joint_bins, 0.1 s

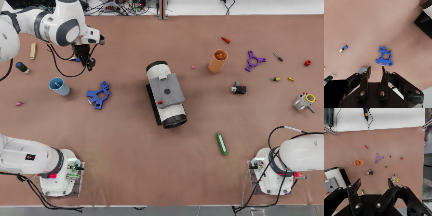R joints 2 -2 -4 -87 -1 87 3, 546 -538 513, 1 -2 -100, -4 -100 2, 85. L joints -10 2 -11 -128 5 119 17, 452 391 205, -15 13 -98, -64 -77 -1, 36. Camera -87 14 1038, 35 0 -94, -1 -100 0

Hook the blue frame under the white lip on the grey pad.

128 128 128 128 128 128 128 255 127 133 127 126 131 133 129 109
